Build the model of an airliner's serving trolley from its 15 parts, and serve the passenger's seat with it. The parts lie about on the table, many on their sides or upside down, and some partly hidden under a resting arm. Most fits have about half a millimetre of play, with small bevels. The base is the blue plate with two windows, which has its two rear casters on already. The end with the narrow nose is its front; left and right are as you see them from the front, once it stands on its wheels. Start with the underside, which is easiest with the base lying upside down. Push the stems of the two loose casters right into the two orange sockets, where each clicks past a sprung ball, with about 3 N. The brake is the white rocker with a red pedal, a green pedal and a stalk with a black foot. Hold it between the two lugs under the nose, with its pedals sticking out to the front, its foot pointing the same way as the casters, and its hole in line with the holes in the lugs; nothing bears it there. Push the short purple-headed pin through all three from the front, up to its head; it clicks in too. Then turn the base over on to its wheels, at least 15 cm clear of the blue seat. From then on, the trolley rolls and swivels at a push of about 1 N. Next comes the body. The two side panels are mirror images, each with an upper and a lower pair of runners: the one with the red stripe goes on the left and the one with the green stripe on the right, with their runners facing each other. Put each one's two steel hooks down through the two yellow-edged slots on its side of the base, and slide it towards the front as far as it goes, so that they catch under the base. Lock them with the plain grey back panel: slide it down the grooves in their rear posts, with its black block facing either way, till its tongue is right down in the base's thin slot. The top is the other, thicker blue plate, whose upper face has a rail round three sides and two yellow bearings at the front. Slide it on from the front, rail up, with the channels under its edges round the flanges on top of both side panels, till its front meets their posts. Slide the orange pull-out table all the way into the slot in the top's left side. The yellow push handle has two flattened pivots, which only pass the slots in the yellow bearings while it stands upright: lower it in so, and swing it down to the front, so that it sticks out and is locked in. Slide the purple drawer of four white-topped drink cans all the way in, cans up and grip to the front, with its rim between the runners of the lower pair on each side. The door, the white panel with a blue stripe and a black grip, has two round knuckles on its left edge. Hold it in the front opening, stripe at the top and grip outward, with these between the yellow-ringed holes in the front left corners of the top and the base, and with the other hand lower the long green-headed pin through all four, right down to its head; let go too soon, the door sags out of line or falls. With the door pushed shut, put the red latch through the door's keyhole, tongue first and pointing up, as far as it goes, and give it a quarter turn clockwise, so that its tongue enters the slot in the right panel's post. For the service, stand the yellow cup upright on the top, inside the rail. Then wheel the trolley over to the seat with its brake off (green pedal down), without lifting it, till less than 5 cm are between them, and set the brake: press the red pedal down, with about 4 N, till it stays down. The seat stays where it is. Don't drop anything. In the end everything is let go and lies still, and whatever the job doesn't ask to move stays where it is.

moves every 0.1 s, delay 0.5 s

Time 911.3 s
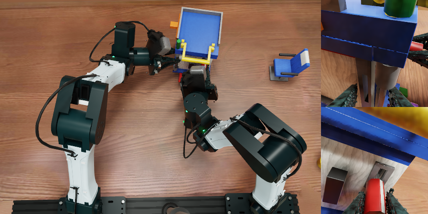C571 R534694349522512597592463484017 L515694359595526515516500401026

L500499500499500500508
hold
hold
hold
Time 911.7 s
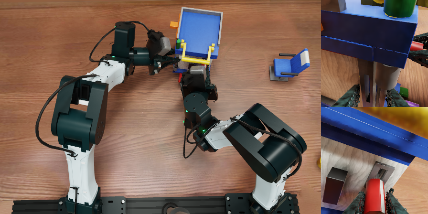C571 R534694349522512597592463484017 L515694359595527516516500401022

hold
hold
L500499500500500500504
hold
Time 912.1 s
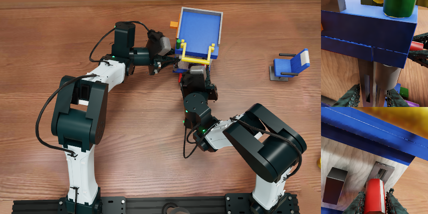C571 R534694349522512597592463484017 L515694359595527516516500401022

hold
hold
hold
hold
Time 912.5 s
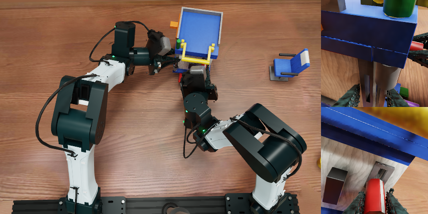C571 R534693349522512597592463484017 L515694359595527515516500401022

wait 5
L500499500500500500514
L500499500500500500507
hold
hold
hold
hold
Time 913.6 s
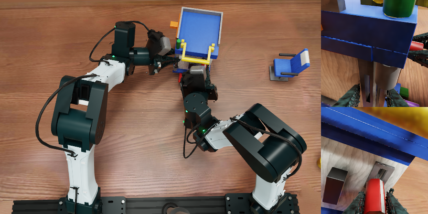C571 R534693349522512597592463484017 L515694359595527515516500401024

hold
hold
hold
L499499501501501500500
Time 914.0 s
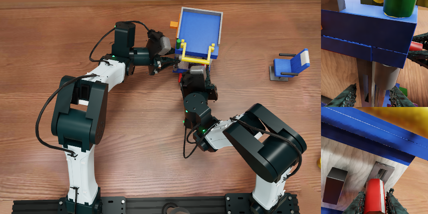C571 R534693349522512597592463484017 L515694359595527515516499401029

L498500501501503500500
L497500501501505500500
L498502500501506500500
L499505499502506499500
L498505500502506499500
L498505499501507499500
L498505499501507499500
L498505499502507498500
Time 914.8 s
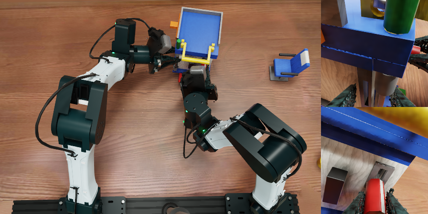C571 R534693349522512597592463484017 L515692359595528512513498401029

L498505499502507498500
L498506499502507498500
L498506499502507498500
L498505499503507498500
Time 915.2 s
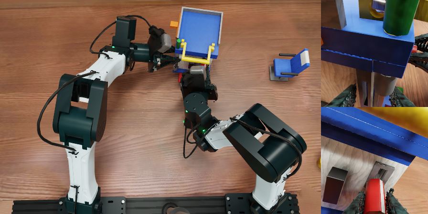C571 R534693349522512597592463484017 L515692359596528507508498400029

L498506499503507498500
L499506500503506497500
L499507500503504497500
L499507499501502498500
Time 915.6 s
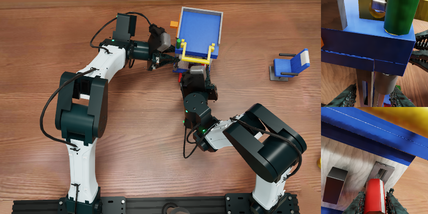C571 R534693349522512597592463484017 L515692359596529502502498400029

L499507498
L499507498498501498495
L499507498498501498495
L499507499498501499494
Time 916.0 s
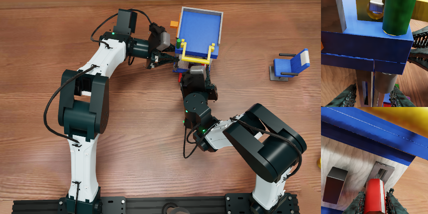C571 R534693349522512597592463484017 L515692359596529497497500400029

L499506499499500500494
L500505500499500501494
L500505500498499501495
L500505500499499501495
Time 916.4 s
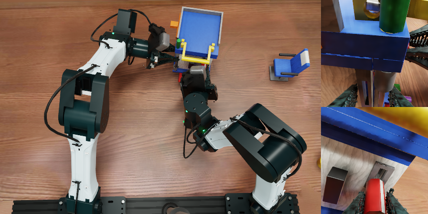C571 R534694349522512597592463484017 L515692359596527496496501400026

L499505499498499501507
L499505499
L499505499
L499505499
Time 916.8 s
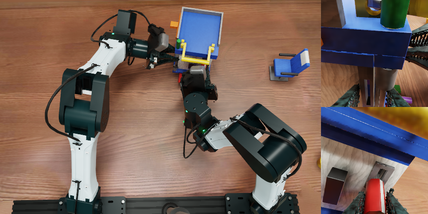C571 R534694349522512597592463484017 L515692359597526495495501400023

L499505499
L499505499
L499504499
L499504499
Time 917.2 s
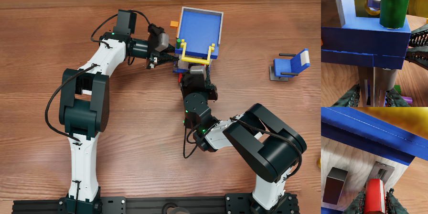C571 R534694349522512597592463484017 L515692359597526495495501400022

L499504499
L500504499
L500504499
L500504500
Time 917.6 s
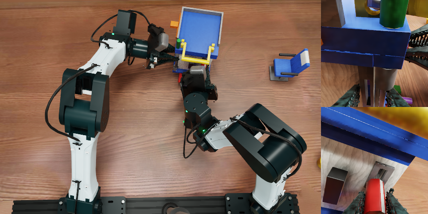C571 R534694349522512597592463484017 L515692359597525495495501400022

L500504500
L500504500
L500503499
L500503500
L500504500
L499503500
L499503500
L500503500
L500503500
L500503500
R501500501 L500503500
R502500502 L499503500
R502500502 L499503500
R502500502 L500503500
R501501501499500502490 L500503500
R501500501500500504490 L500503500
R501500501500500506490 L499503500
R501500501501500507490 L499503500
R500500501501500508490 L499503500
R500500501501499508490 L499503500
R500500501501499509490 L499503500
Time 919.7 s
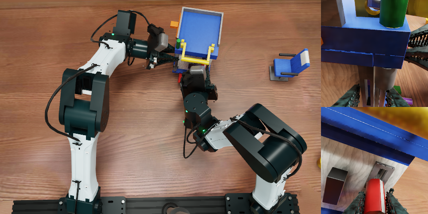C571 R534693349521512597592463484017 L515692359597525495495501400022

R500500501501499509490 L499503500
R500501501501499510490 L500503500
R501500501501499510490 L500503500
R501500501501499510490 L499503500
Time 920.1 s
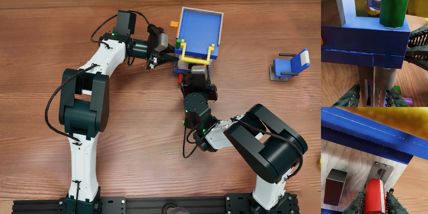C571 R534693349521513597593468484017 L515692359597524495495501400022

R501501501501498510490 L499503501
R501500501501498510490 L499503501
R501501501501498510490 L499503501
R502501501501499510490 L499503501
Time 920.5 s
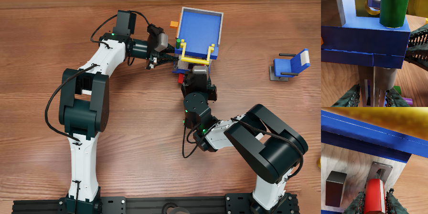C571 R534693349521513597595473483017 L515692359597524495495501400022

R502501501501499510490 L500503501
R502501500501499511490 L500503501
R503501500501499511490 L500503501
R503501500501499511490 L500503500
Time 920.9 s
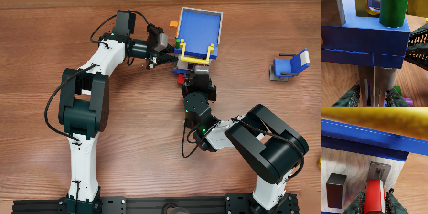C571 R533693349520513597597480483017 L514692359597524495495501400022

R503501500501499510490 L500503500
R503501500501499510490 L500503500
R503501500501499509490 L500503500
R503501500501498509490 L500503500
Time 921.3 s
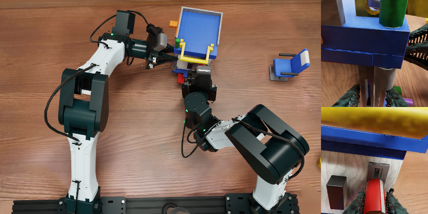C571 R533693349518514597598487483017 L514692359597524495495501400022

R503501500501498509490 L500503500
R503501500501499507490 L500503500
R503501500500499505490 L500503500
R503501500500499504490 L500503500
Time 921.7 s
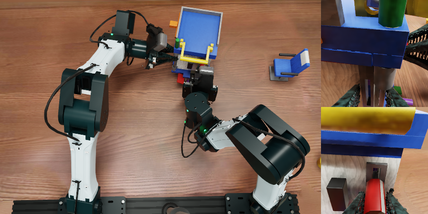C571 R533693349518514597598495483017 L514692359597524495495501400022

R503501500500499503490 L500503500
R503501500 L500503500
R503501500 L500503500
R503501500 L500503500
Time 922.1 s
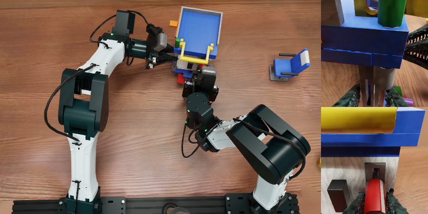C571 R533693350516514598599501483017 L514692359597524495495501400022

R502501500 L500503500
R502501500 L500503500
R502501500 L500503500
R502501500 L500503500
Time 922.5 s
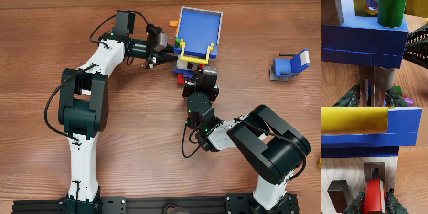C571 R533693350515514598599504484017 L514692359597524495495501400022

R502501500 L500503500
R502501500 L500503500
R502501500 L500503500
L500503500
R501500500500500503490 L500503500
R501500500501500507490 L500503500
R500500500502500511490 L500503500
R500500500502500513490 L500503500
R500500500502500514490 L500503500
R500500500502500514490 L500503500
R500500500502500514490 L500503500
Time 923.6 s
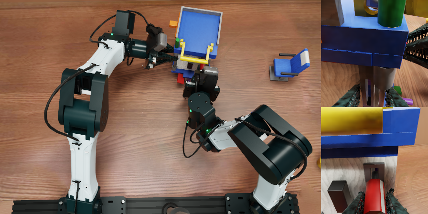C571 R533693350514514598599506485017 L514692359597524495495501400022

R500500500502500514490 L500503500
R500500500502500514490 L500503500
R500500500502500514490 L500503500
R499500500502500514490 L500503500
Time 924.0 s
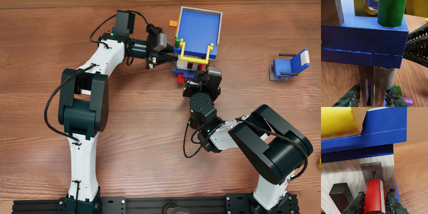C571 R533693350511514598597518486017 L514692359597524495495501400022

R499500500502500514490 L500503500
R499500500502500515490 L500503501
R499500500502500515490 L500503501
R499500500502501515490 L500503501
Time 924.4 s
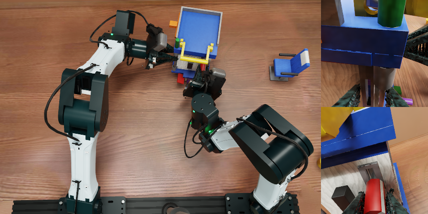C571 R534693350509514599594531487017 L514692359597524495495501400022

R499500500502501514490 L500503501
R499500500502501514490 L500503501
R499501501502500514490 L500502501
R499501501503500515490 L500502501
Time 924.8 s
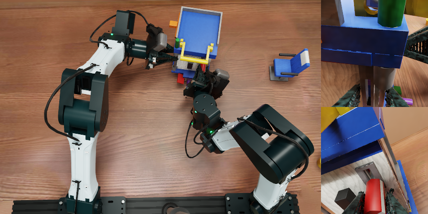C571 R534693350507513599589544488017 L514692359597524495495501400022

R499501501503500515490 L500502501
R499502501502501514490 L500503501
R499502501502501514490 L500502501
R499502501502501510490 L500502501
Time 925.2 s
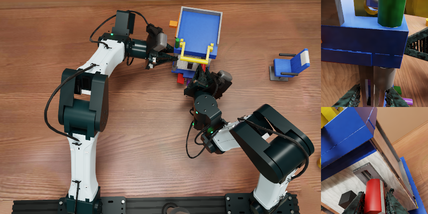C571 R534693349505513599582556489017 L514692359597524495495501400022

R499502501501501506490 L500502501
R500502501500501503490 L500502501
R500502501 L500502501
L500502501
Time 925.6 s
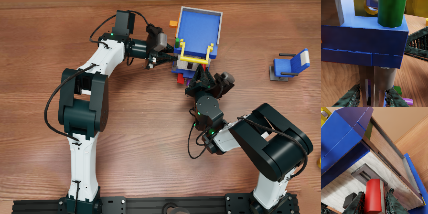C571 R534693349503511599574567491017 L514692359597524495495501400022

L500502501
L500502501
L500502501
L500502501
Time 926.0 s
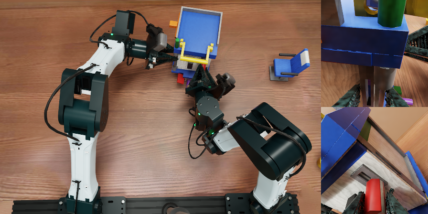C571 R534693349502510599569572491017 L514692359597524495495501400022

L500502501
L500502501
L500502501
L500503501
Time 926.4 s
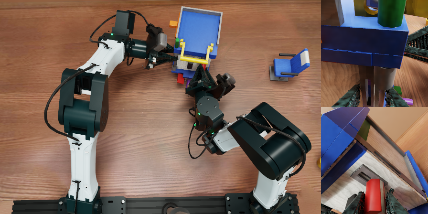C571 R534693349502510599569572491017 L514692359597524495495501400022

R499500501500500500521 L500503501
R500500501500500500522 L500502501
R499499501500500500515 L500502501
R498497501 L500502501
R498497501 L500502501
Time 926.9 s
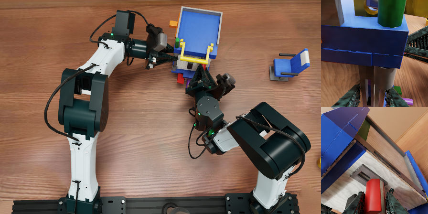C571 R534693349502510599568572491017 L514692359597524495495501400022

R497497501 L500502501
R497497501 L500502501
R498497501 L500502501
R497497491 L500502501
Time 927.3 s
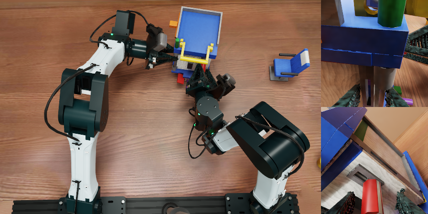C571 R535694349504511599569572490038 L514692359597524495495501400022

R497497484 L500502501
R499497483 L500502501
R500496480 L500502501
R502493481 L500502501
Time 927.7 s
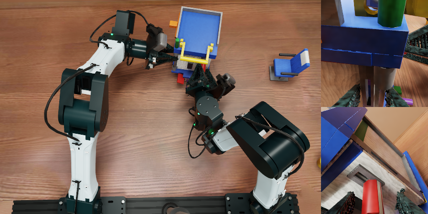C571 R534693350504511599569572490038 L514692359597524495495501400022

R502493481 L500502501
R503494482 L500502501
R503494483 L500502501
R503495484 L500502501
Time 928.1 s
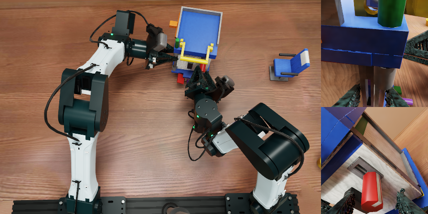C571 R534694347503512599569571489038 L514692359597524495495501400022

R503494484 L500502501
R503495485 L500502501
R503495488 L500503501
R503496491 L500502501
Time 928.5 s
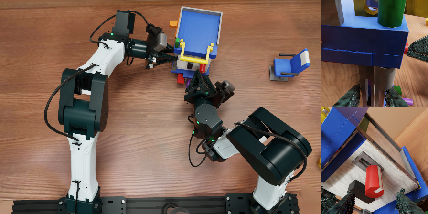C571 R533694343503511599569571490038 L514692359597524495495501400022

R503496492 L500502501
R503496492 L500502501
R502496492 L500502501
R502496492 L500502501
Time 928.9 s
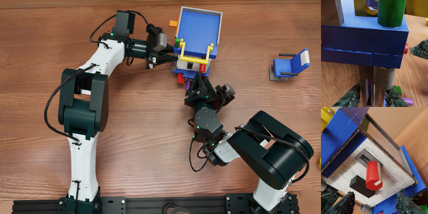C571 R533693341503511599569571490038 L514692359597524495495501400022

R502496495 L500502501
R502498497 L500502501
L500502501
L500502501
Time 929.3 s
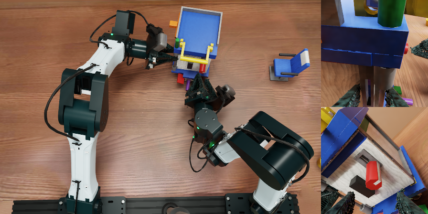C571 R533693340504511599569571489038 L514692359597524495495501400022

L500502501
L500502501
L500502501
R507499496497503501500 L500502501
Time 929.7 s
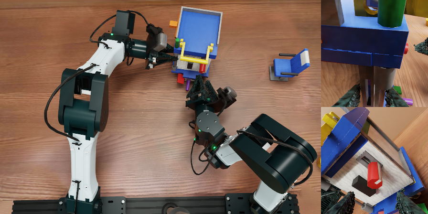C571 R534692339504510599569572490038 L514692359597524495495501400022

R515497491494506501500 L500502501
R525494487492510503505 L500502501
R531491487492513504505 L500502501
R537491486491515505506 L500502501
R541491486491516506500 L500502501
R544490487492517507505 L500502501
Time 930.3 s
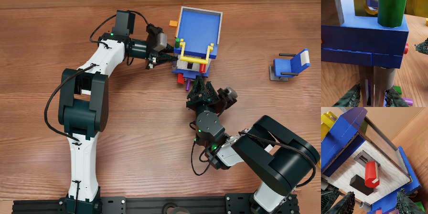C571 R535692338505513599569571487038 L514692359597524495495501400022

R546489490493518507500 L500502501
R535488496497515507500 L500502501
R532485499498514508500 L500502501
R535485498496514506500 L500502501
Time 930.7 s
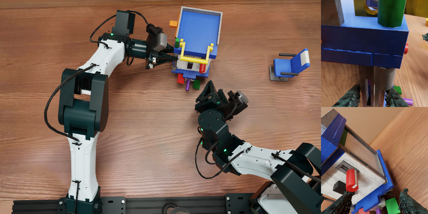C571 R544691332516527595569566470045 L514692359597524495495501400022

R534486498495513506500 L500502501
R532485499496512507508 L500502501
R533488498494512506508 L500502501
R534489497494512505500 L500502501
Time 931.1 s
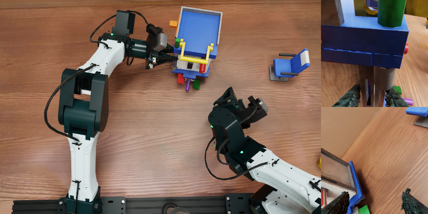C571 R558691326529539587562562451048 L514692359597524495495501400022

R535490496494511505500 L500502501
R536491495493511505500 L500502501
R536492494492511505500 L500502501
R535493494492510505508 L500502501
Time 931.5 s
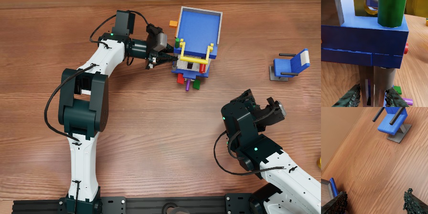C571 R572690322542548578552558437054 L514692359597524495495501400022

R535494493491510504508 L500502501
R534495493491509503500 L500502501
R534496492491509503500 L500502501
R535499489489509502500 L500502501
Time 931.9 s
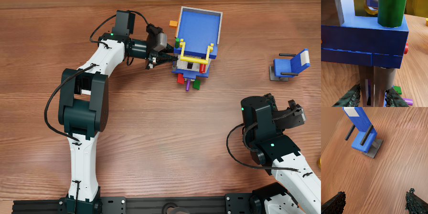C571 R585690317551556565539552424056 L514692359597524495495501400022

R532501490489508502500 L500502501
R532504488488508502508 L500502501
R533505485487509503508 L500502501
R528504487488508502500 L500502501
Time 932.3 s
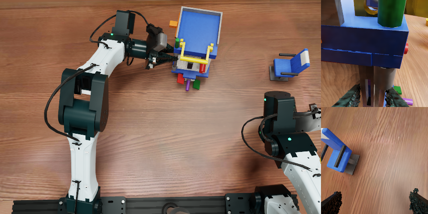C571 R598690312558564551525545414063 L514692359597524495495501400022

R527506485489508502500 L500502501
R528508481488509502500 L500502501
R524506484489508502500 L500502501
R522509482489508502507 L500502501
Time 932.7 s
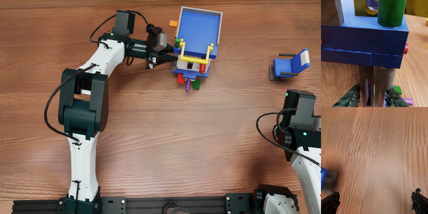C571 R609692306562570535512535407069 L514692359597524495495501400022

R522510480489509502507 L500502501
R518508483491508502500 L500502501
R515509482490507502500 L500502501
R513509481491507501500 L500502501
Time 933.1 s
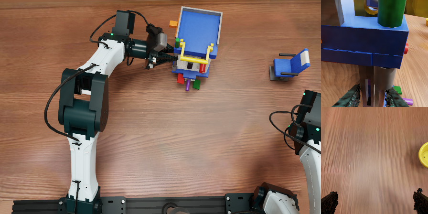C571 R618695298564575518500524403070 L514692359597524495495501400022

R513511479490507501500 L500502501
R510509482491506501500 L500502501
R508511482491505501505 L500502501
R506511482491505501505 L500502501
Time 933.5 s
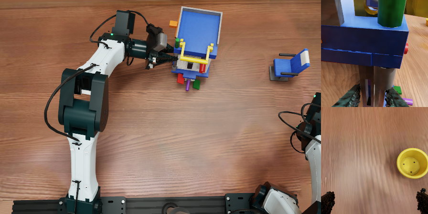C571 R623699292563577506490515402077 L514692359597524495495501400022

R505512482491504501500 L500502501
R504511483492504501500 L500502501
R504511483492504501500 L500502501
R505510484492504501500 L500502501
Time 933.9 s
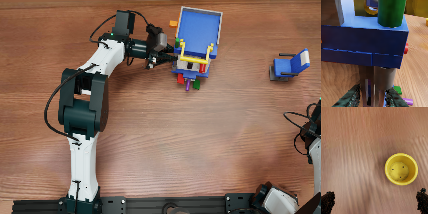C571 R626701288563578499484511402078 L514692359597524495495501400022

R505510484492504501500 L500502501
R504509486493504501500 L500502501
R503507489494503501500 L500502501
R503506491495502501500 L500502501
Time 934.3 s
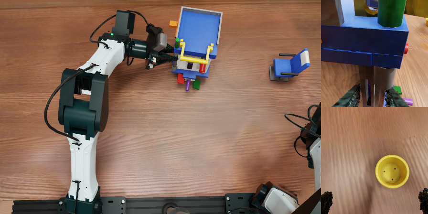C571 R627703285562578494481508402081 L514692359597524495495501400022

R503505491495502501500 L500502501
R503505492495502501500 L500502501
R503505492495502501500 L500502501
R502504494496501500500 L500502501
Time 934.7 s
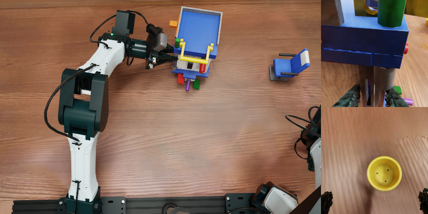C571 R627704283562578490479505402081 L514692359597524495495501400022

R502502496 L500502501
R501501498 L500502501
L500502501
L500502501
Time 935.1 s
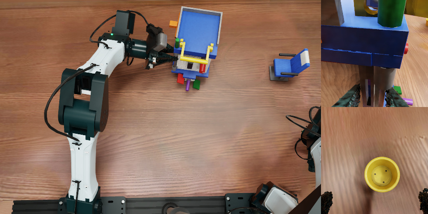C571 R627705282561578488477503403081 L514692359597524495495501400022

L500503501
L500502501
L500502501
R506511498 L500502501
